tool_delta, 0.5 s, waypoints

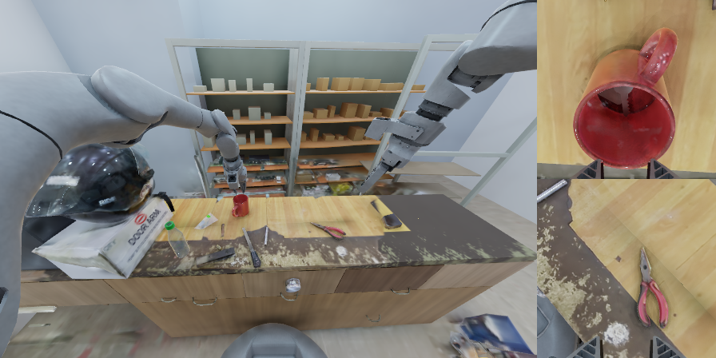R 325 302 426, -20 97 17, 64 0 77, 32. L -153 494 653, -1 95 32, -100 2 -9, 29. Base. Camera 636, 0 54 84, 100 0 0

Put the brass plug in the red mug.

R500500500500500500502 L630597470493540449502 B500500500
